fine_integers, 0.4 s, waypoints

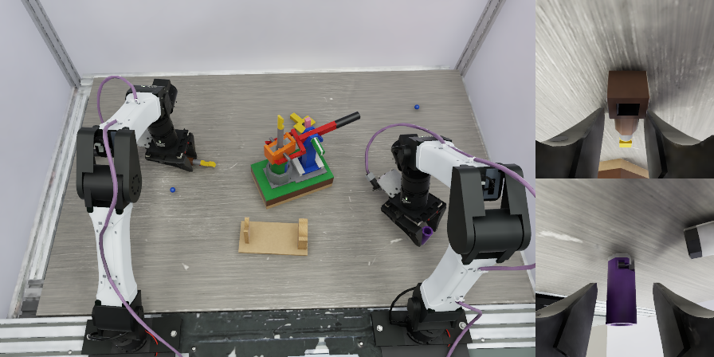R 207 -349 34, -20 -18 -96, 61 -79 2, 52. L 434 219 13, 0 -4 -100, 98 -20 1, 35. Camera -182 16 959, 51 -1 -86, -3 -100 -1
20690,-34853,3418,28570,9632,-3750,5175,43375,21851,1256,24042,19705,-345,3538

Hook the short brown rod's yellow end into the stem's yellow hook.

20832,-34446,3589,28916,9361,-3704,5194,43467,22289,1381,23981,19780,-447,3564
